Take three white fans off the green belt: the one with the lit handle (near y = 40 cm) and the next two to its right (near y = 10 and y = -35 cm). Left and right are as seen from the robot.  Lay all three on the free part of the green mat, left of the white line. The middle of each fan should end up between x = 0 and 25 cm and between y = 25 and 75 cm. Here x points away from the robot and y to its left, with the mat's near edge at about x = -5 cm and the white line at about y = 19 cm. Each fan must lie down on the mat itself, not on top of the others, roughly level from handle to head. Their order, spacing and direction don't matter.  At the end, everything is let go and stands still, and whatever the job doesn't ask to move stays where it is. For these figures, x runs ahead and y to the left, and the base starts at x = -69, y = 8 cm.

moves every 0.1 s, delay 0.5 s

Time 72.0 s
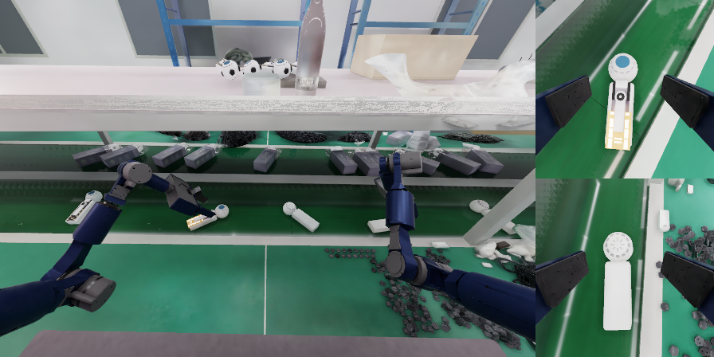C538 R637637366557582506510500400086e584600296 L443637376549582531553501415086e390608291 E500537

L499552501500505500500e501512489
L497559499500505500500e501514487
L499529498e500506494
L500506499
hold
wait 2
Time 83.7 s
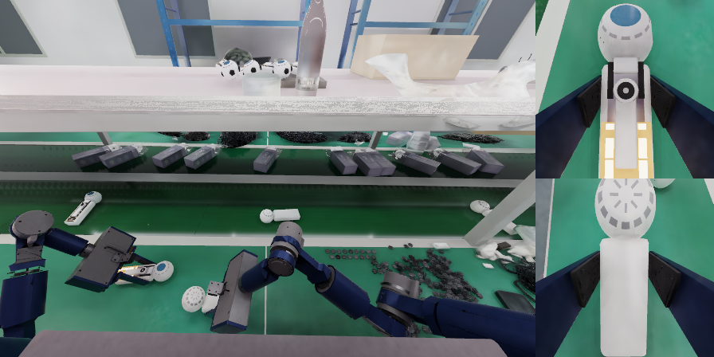C538 R465644293444583506511500599049e570615276 L406653316557582504507500400049e387627260 E500537

R501516499e505505496
R501504499
hold
R501502500
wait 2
R502501500
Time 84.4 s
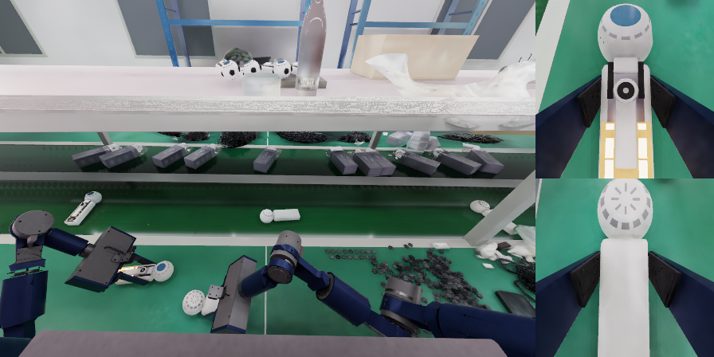C538 R463650293442581507512500599049e572617274 L406653316557582504507500400049e387627260 E500537

hold
R501502499
R501502499
hold
R501501500500500500528 L500500500500500500528
R501501500500500500528 L500500500500500500528
R501501500499500500517 L500500500500500500518
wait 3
R502487500 L498487500
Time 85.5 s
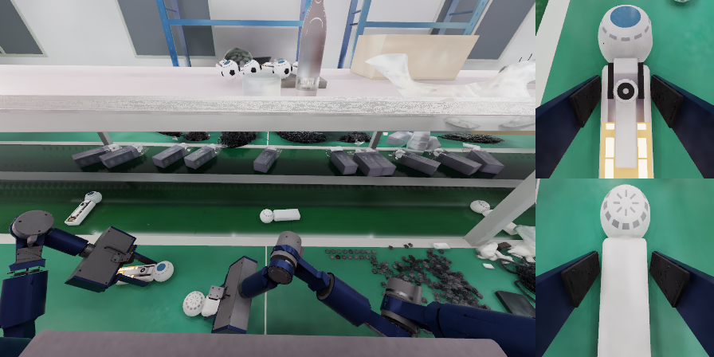C538 R464651293443582507512500599067e572617274 L406653316557582504507500400067e387627260 E500537

R505474499 L496474499
R507463500 L493463500
R507455500 L491456501
R503473500 L495473501
R501494500 L499493501e493496501
Le494499497
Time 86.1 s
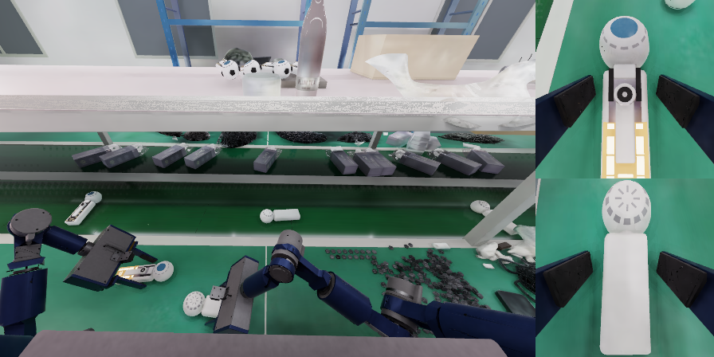C538 R465649293444583506511500599076e572617275 L406650316557582504506500400076e386626262 E500537

hold
hold
hold
R505503512500502499500e504499503
R522512546499509498500e517499509
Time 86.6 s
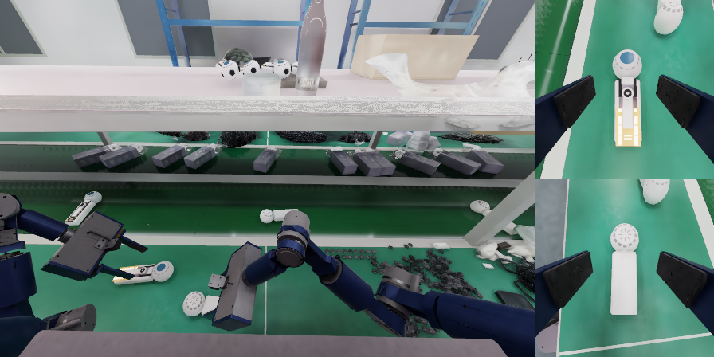C538 R467635293443582506511500599076e569613279 L404636317557582505507501400076e384621269 E500537

R547520587497518497500e534498516
R573521617497525497500e546494521
R597513632499528498500e553490522
R612499630501529500500e555486519
R616487615503528501500e552483516
R600481586504523502500e542484511
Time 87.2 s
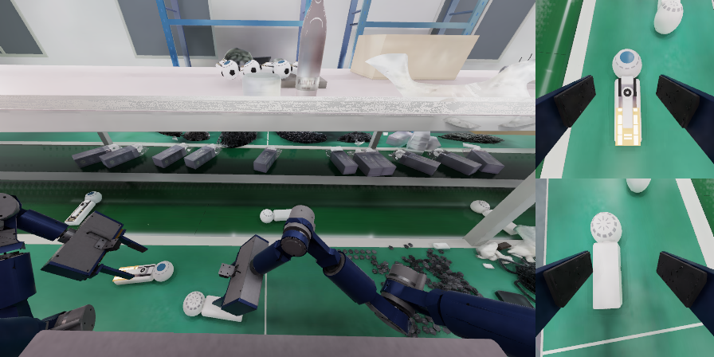C538 R474639306446583510521502598076e575612282 L404636317557582505507501400076e383621269 E500537

R566485550503514501500e527490505
R525493519501505500500e509495502
R504499503
hold
hold
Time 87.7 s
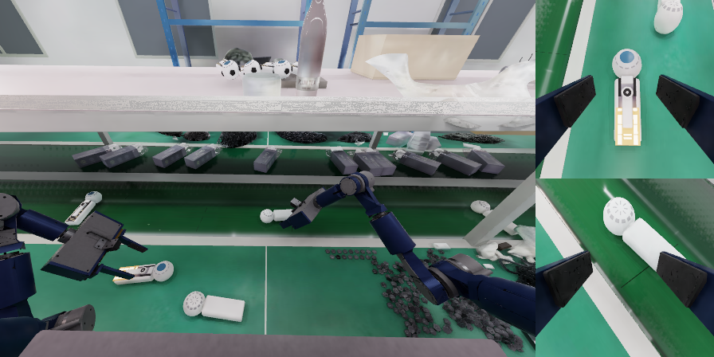C538 R529639370458583536566501575076e600606291 L404636317557582505507501400076e383621269 E500537

hold
B505500500
B510500500
B515500500
B518500500
B519500500
B519500500
B519500500
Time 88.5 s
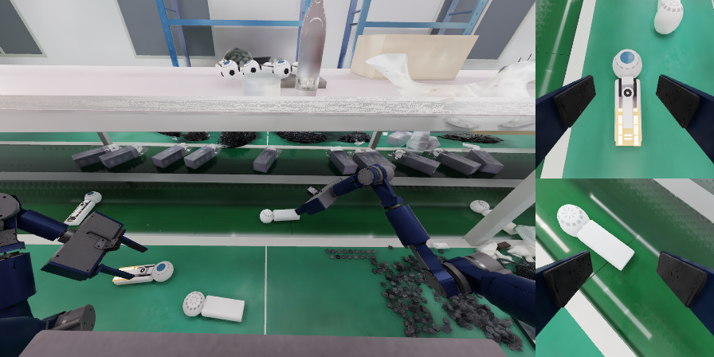C538 R540637378461582541572500569076e606604293 L404636317557582505507501400076e383621270 E500537

B519500500
B519500500
B519500500
B519500500
B514500500
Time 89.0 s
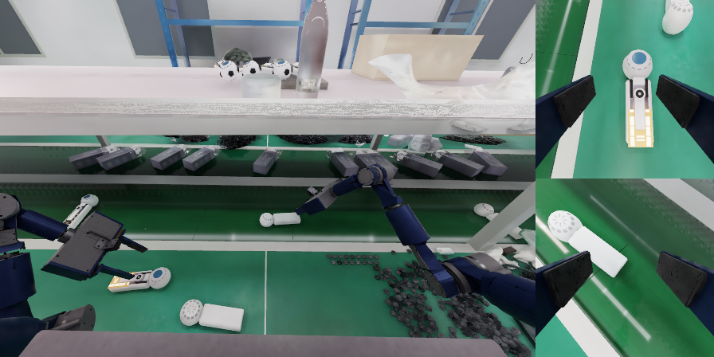C538 R535638381460582541572500570076e602605295 L399637319557582505507501400076e379622271 E500537

B509500500
hold
hold
hold
hold
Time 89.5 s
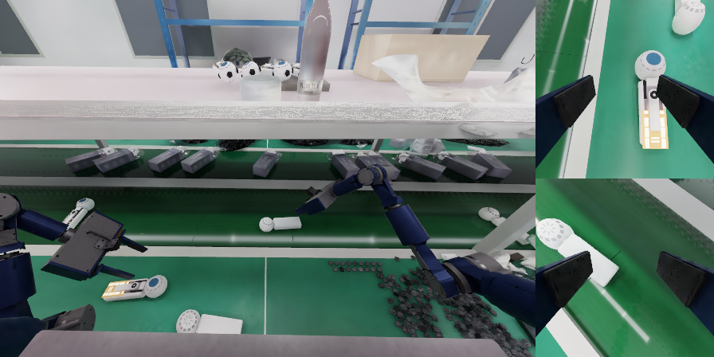C538 R538639380461582541572500569076e604606293 L402639318557582505507501400076e381624270 E500537

R498500499500498500500e500500500
R493502498500495499500e498497502
R488504496499490499500e496493505
R483505494499486498500e494490508
R480505492499483498500e492487510
R478504491499480499500e490484512
R477503490499479499500e489481513
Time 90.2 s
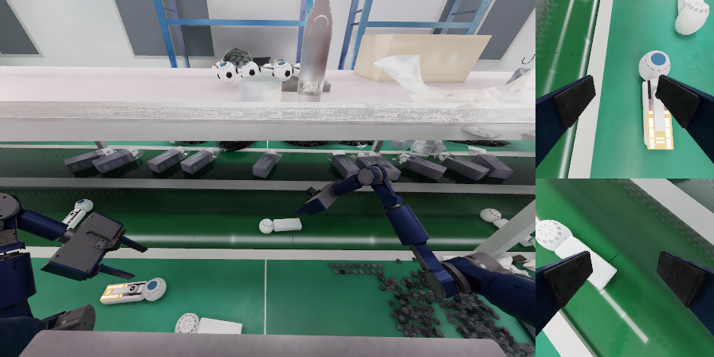C538 R538640379460583540570500571076e604606293 L402639318557582505507501400076e381624270 E500537

R478502489499478499500e488479513
R479500489500478500500e487479512
R481498490501479502500e489480511
R484497491501481502500e489480510
R487496493502483502500e490480509
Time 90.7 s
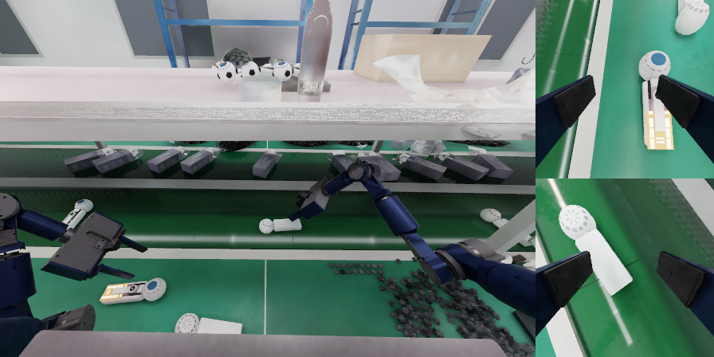C538 R527643378453585524544499590076e600600301 L401639321557582505507501400076e381625273 E500537

R489495495502485502500e491483507
R493496496502489502500e492486505
R494497497502492502500e496490503
R497499499501496501500e497493502
Re498497501
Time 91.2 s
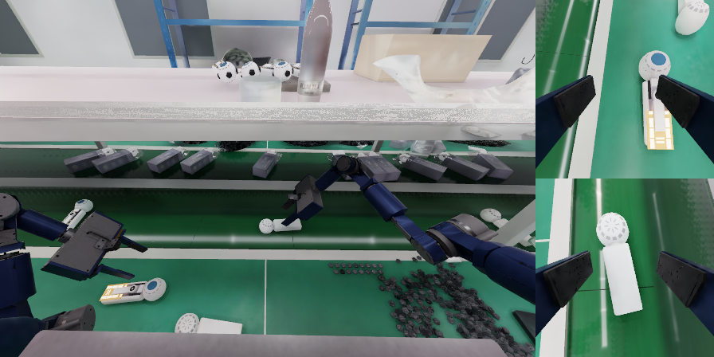C538 R517643372446584505505498600076e594590307 L401639321557582505507501400076e381625273 E500537

hold
hold
hold
hold
R498515501e495503499
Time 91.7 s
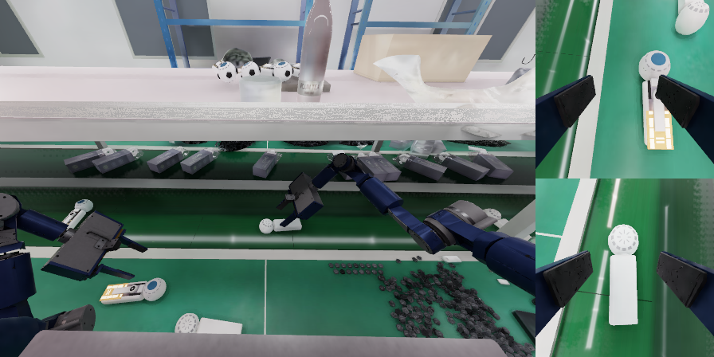C538 R514642370443582498489495599076e591584309 L401639321557582505507501400076e381625273 E500537

R494545500e487511496
R494551497e486514494
R497526496e492507497
R499505499
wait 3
R500499500500500500460
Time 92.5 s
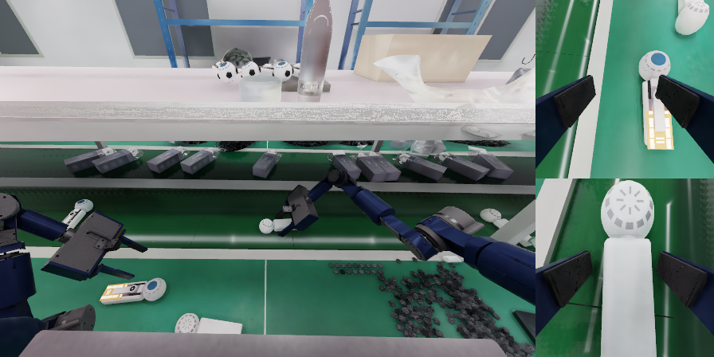C538 R513657370444583497489496599076e588588308 L401639321557582505507501400076e381625273 E500537

R500499500500500500460
R500500500500500500460
R500500500500500500460
R501500500500500500460
R500500500500500500460
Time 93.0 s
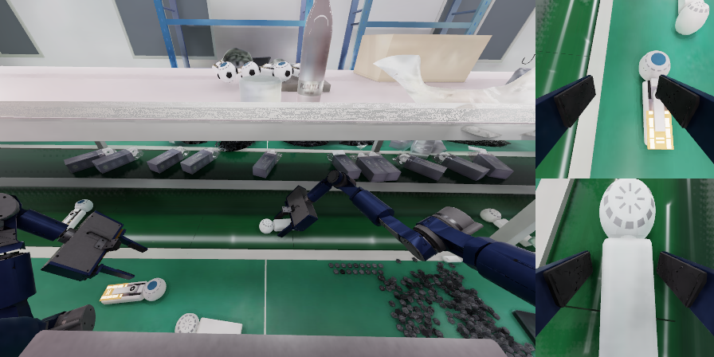C538 R512658370443582498489495599065e587588308 L401639321557582505507501400076e381625273 E500537

R500488500
R500476500
R500466500
R500460501
R500477500
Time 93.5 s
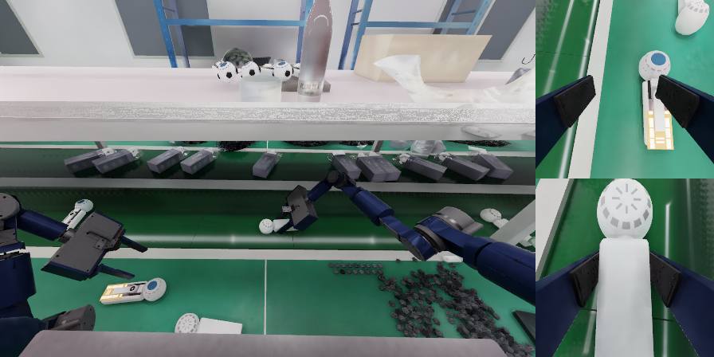C538 R512657370443582498489495599050e588587308 L401639321557582505507501400076e381625273 E500537

R500494500
hold
hold
hold
hold
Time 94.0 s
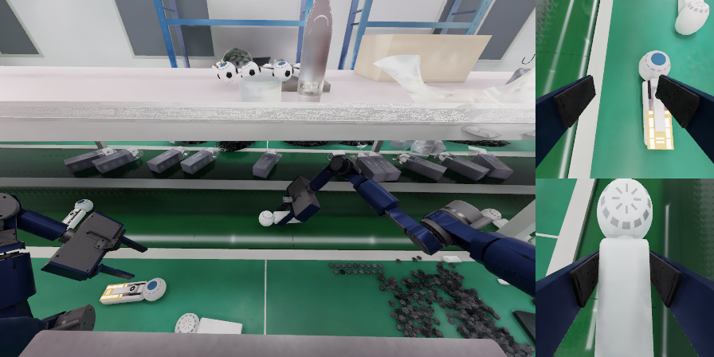C538 R512643370443582498489495599050e590584309 L401639321557582505507501400076e381625273 E500537

hold
R491500489500501500490
R482500477500502500490
R488501483
R487500483500501500490
R481499477499503500490
R478500472499502500490
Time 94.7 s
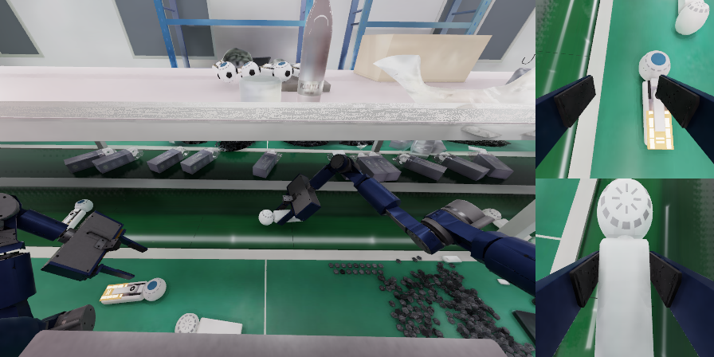C538 R511642369443582498490495599050e591584309 L401639321557582505507501400076e381625273 E500537

R488501484
R488500485500501500490
R481499477500503500490
R478499473500503500490
R488500484
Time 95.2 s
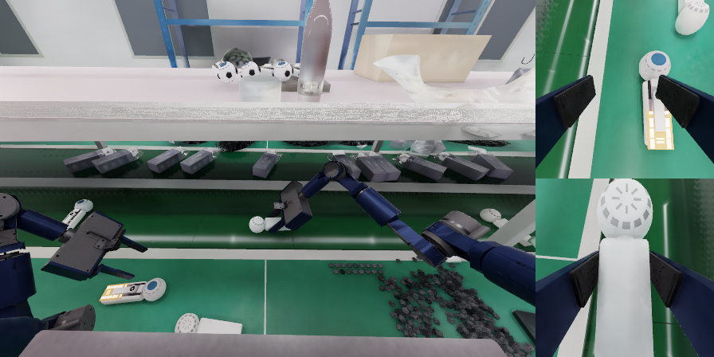C538 R502642358443582500494496600050e593591306 L401639321557582505507501400076e381625273 E500537

R488500484
R481500477500502500490
R478499473500503500490
R488500484
R487500484500501501490
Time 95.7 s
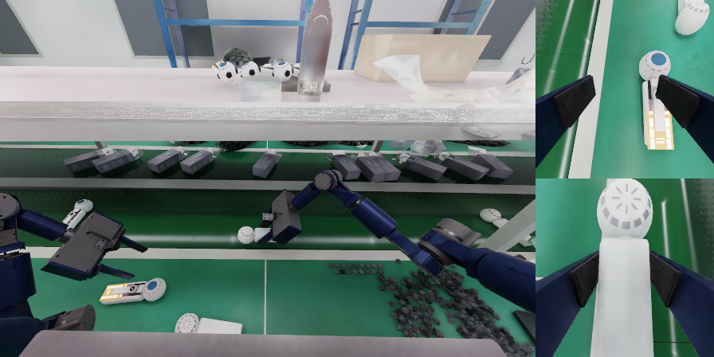C538 R494642347444583501498497600050e592596304 L401639321557582505507501400076e381625273 E500537

R481499477500502500490
R478499472500502500490
R487500484
R487500484500501500490
R481499477500503500490
